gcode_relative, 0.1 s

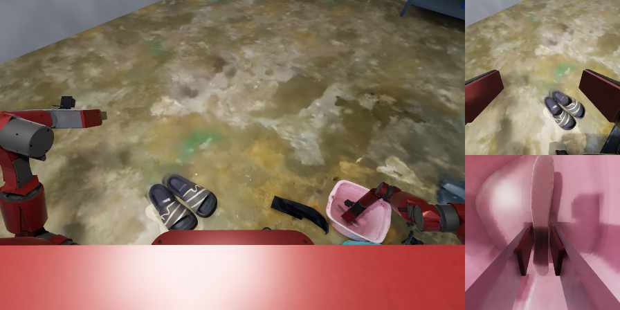R 454 -564 42, 0 0 -100, 59 -81 0, 21. L 564 437 613, 74 3 -67, 2 -100 -2, 92. Base. Camera 95 1 1097, 56 0 -83, 0 -100 0

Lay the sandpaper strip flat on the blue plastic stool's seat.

T1 G91 G1 X-0.3 Y-0.3 Z4.6 A0.0 B0.0 C0.0 S0.0
T2 G91 G1 X-0.3 Y-0.4 Z0.2 A0.0 B0.2 C-0.1 S91.5
